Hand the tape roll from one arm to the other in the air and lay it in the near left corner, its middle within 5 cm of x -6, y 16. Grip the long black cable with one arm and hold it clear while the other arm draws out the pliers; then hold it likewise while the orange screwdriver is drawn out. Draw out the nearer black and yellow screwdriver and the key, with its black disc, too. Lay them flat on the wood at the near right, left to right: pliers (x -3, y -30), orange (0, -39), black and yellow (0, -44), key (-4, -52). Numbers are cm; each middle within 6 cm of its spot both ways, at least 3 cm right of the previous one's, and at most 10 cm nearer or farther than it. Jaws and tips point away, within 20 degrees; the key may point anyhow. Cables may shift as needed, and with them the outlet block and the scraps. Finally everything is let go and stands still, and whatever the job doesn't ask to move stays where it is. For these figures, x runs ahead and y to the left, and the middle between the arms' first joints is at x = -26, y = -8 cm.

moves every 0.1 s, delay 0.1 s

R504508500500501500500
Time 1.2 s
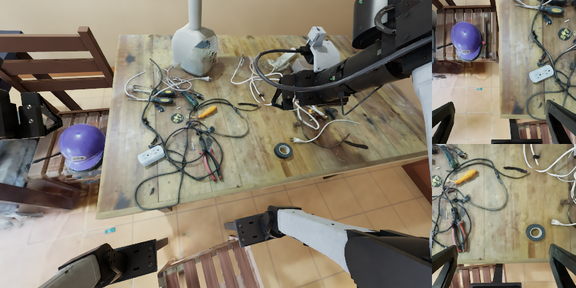C562 R556568320490589544598501521098 L422567288487588545598504522098

R509517501500503500500
R520538501500506500500
R529550502502509499500
R535559504505510499500
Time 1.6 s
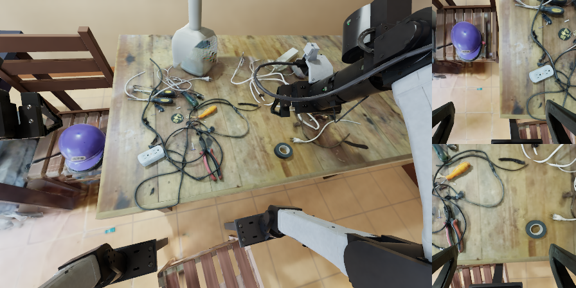C562 R560578319492591540599502515098 L422567288487588545598504521098

R536560509507510499500
R538560514509509498500
R538560517510509498500
R536556518510508498500
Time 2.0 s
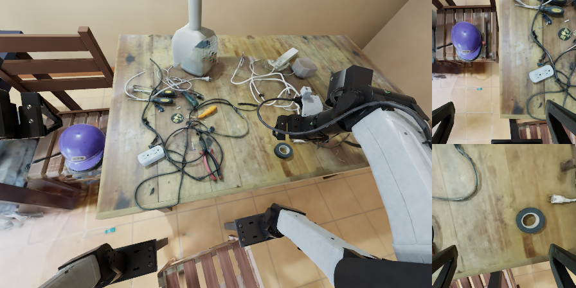C562 R573603316498593537600502500098 L422567288487588545598504521098

R535551519510507497500
R530541520510505497500
R526535519509504497500
R518521517508502498500
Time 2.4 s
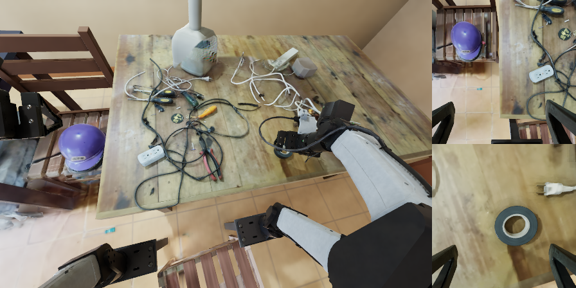C562 R583622317504592539599501489098 L422567288487588545598504521098

R513512515507501498500
R507503512506499498500
R503500507505499499500
R501500504503498500500
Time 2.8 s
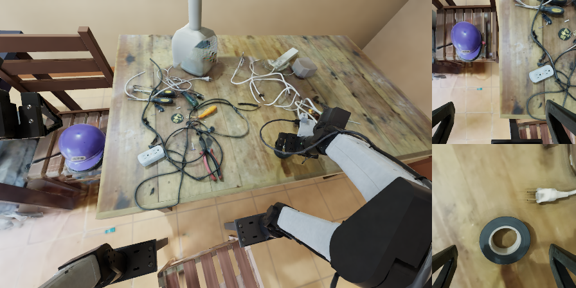C562 R587627320507590543599499486098 L422567288487588545598504521098

hold
hold
R498501500
R498501500
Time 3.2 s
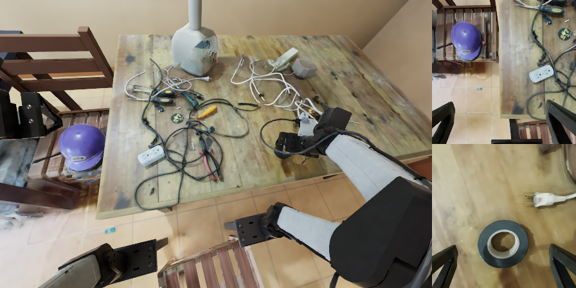C562 R588627321507589545599499486098 L422567288487588545598504521098

R498501499
hold
hold
hold
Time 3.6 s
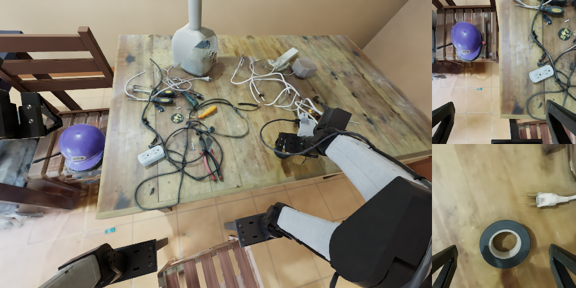C562 R587627321506589545599500488098 L422567288487588545598504521098

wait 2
R501515499
R502529497
R502528497
R502521501
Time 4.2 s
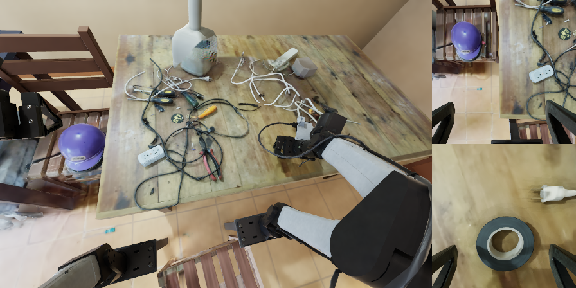C562 R587633319505590543599501487098 L422567288487588545598504521098

R504511509504500498500
R503508509504500498500
R502509506
R501504505
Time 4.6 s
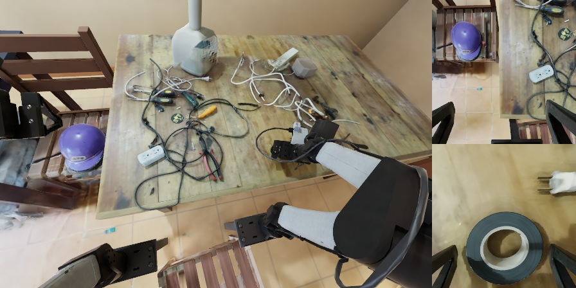C562 R587638319505590544599500487098 L422567288487588545598504521098

R502501505
R501500503501500500495
R500500502500500500495
R500501501500500500492
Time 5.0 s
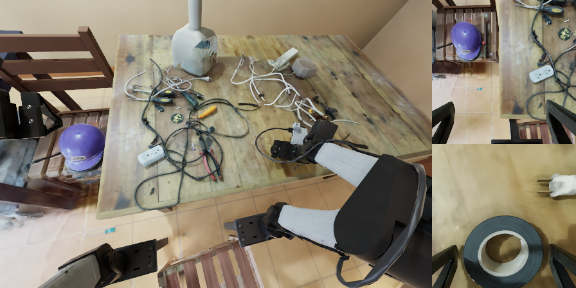C562 R588639320506589545599500487096 L422567288487588545598504521098

R500501501500500500492
R500500501500500500492
R500500501500500500492
R500500501500500500492
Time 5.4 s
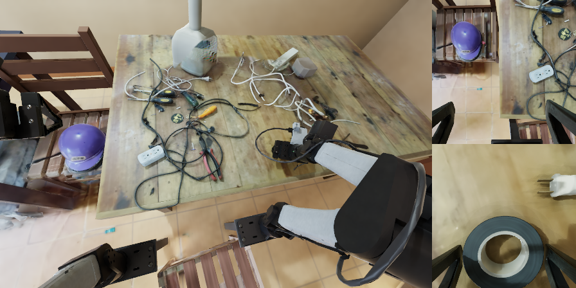C562 R588639320506589545599500487085 L422567288487588545598504521098

R500500501500500500492
R500499501500500500492
R500499501500500500492
R501499501500500500492
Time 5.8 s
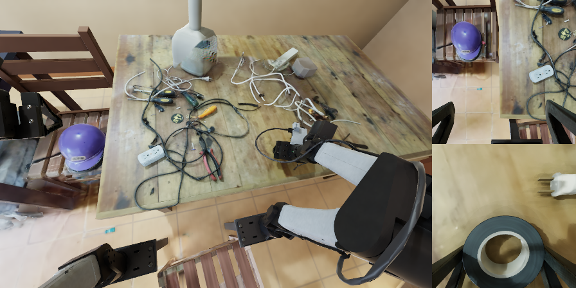C562 R588639320506589545599500487075 L422567288487588545598504521098

R501499501500500500492
R501499501500500500492
R500499501500500500495
R500499501500500500495
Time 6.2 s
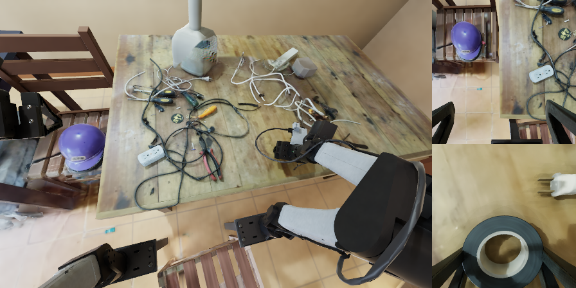C562 R588639320506589545599500487071 L422567288487588545598504521098

R500479501500500500506
R500459500
R501460501
R500471500
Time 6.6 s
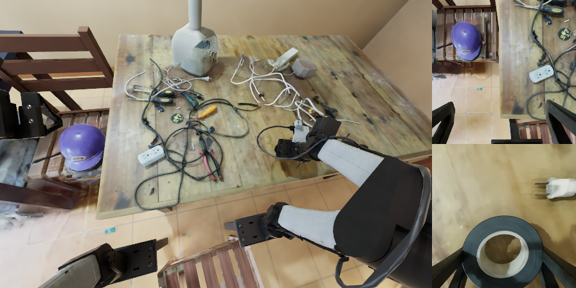C562 R588634321506589545599500487071 L422567288487588545598504521098

R497492494
R496502491497500501500
R498500495
R499499497
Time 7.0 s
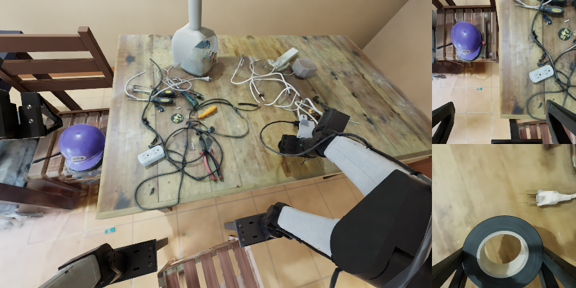C562 R588629320506589545599500487071 L422567288487588545598504521098

R499498498
R500498498
R500498499
hold
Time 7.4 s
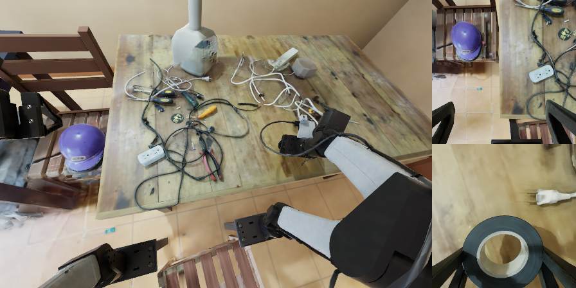C562 R588629320506589545599500487071 L422567288487588545598504521098

R500502498
R500502498
hold
hold
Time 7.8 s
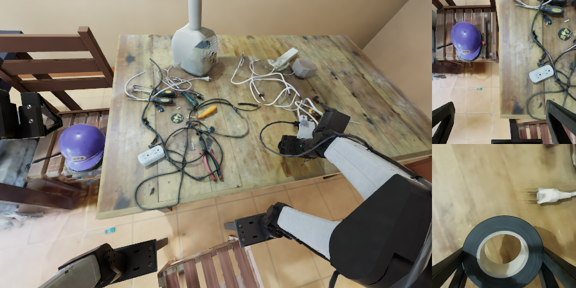C562 R588629320506589545599500487071 L422567288487588545598504521098

hold
R492497503502502505500 L505502504502501498500
R484495505503503510500 L509504508504502496500
R462488509507505522500 L521509518510505490500
R443482514510507533500 L533510527516508485500
R427477514510508543500 L543509533520510481500
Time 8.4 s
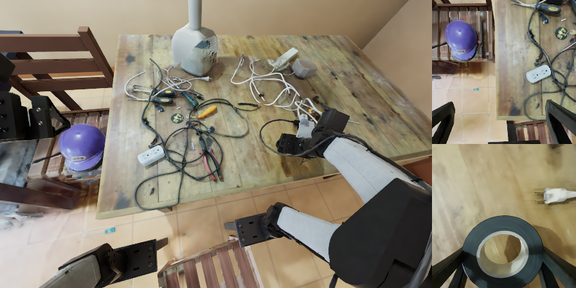C562 R583627321500588548598509484071 L424571290492588546598498519098

R421475513507509549500 L547505537522511478500
R419473509501508552500 L549502537523512477500
R419470507497506553500 L550501536522513476500
R419467503492504553500 L553499532521515475500
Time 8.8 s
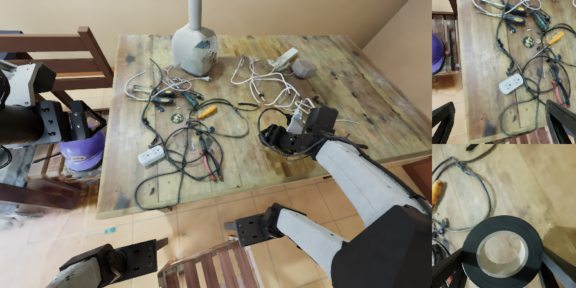C562 R561622324468578554585549480071 L437579298515580558597476508098

R420465500488501552500 L554496529521516475500
R422464495483498550500 L555495524520518474500
R424462492479496548500 L556494520519519474500
R427462488474493545500 L556493515517520474500
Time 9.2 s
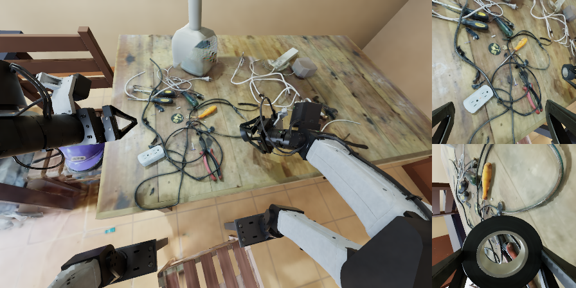C562 R538614323436561547554579471071 L452585304541566563588454491098

R430462486471490543500 L556492511516521475500
R434460484467487539500 L555492506514523475500
R436456484467485536500 L554493503513524476500
R441454482467483531500 L551495498511525477500
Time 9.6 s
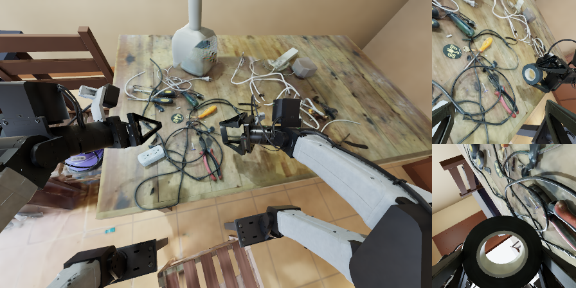C562 R517608317413543524526582449071 L468589306566547558571436471098

R445456480467481528500 L549496494510525478500
R459463484472484521500 L539492494509521482500
R470470489478487517500 L530490494508517485500
R483477495487491511500 L517487497508511490500
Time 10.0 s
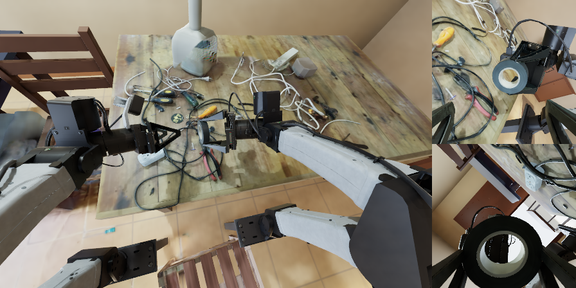C562 R501600311403525500518567428071 L481593305584531544550426456098

R490482499494494508500 L510487498506508493500
R494487500498495505500 L506490498505505496500
R495488501500496504500 L505493498503504497500
R495490501501496504500 L504495498502503498500
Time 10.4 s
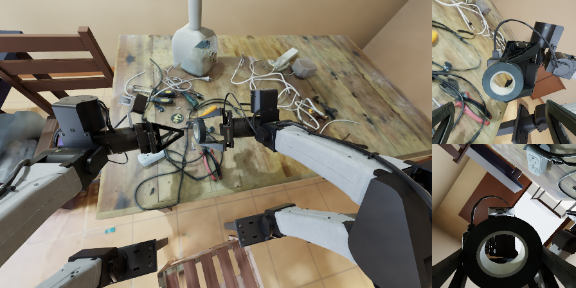C562 R499598310402520495516562423071 L483591305588524541544425450098

R495491501501496504500 L504496498501503498500
R496492501501497503500 L503498498501503499500
R498495500 L502499498
R499497500
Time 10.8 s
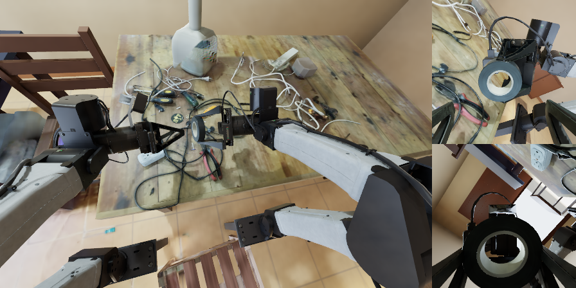C562 R498596310402517493516562424071 L484590304589522539541425448098

hold
hold
hold
hold
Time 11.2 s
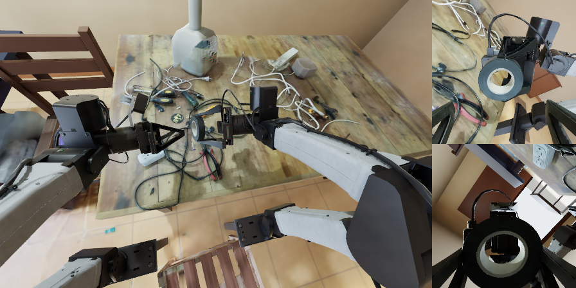C562 R498595310402516492517563424071 L484590304590522538541425448098

L511502505
L520504509
L524506512
L519505514500496500500
